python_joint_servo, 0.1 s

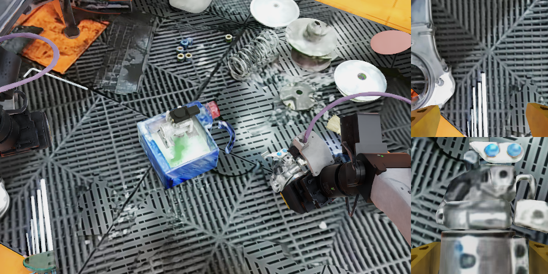R joints 0 97 66 -37 -20 -31, 378 -256 91, 35 33 -87, 58 -81 -7, 65. L joints -9 104 99 -64 -10 -22, 419 269 192, 38 11 -92, 26 -97 -1, 73. Camera 5 -12 854, 54 -7 -84, -4 -100 5
right.servo_j([-0.006, 1.688, 1.147, -0.645, -0.344, -0.541])
right.gripper.move(0.065)
left.servo_j([-0.166, 1.820, 1.732, -1.113, -0.170, -0.392])
left.gripper.move(0.073)

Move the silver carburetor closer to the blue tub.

right.servo_j([0.113, 1.508, 1.002, -0.515, -0.253, -0.367])
right.gripper.move(0.024)
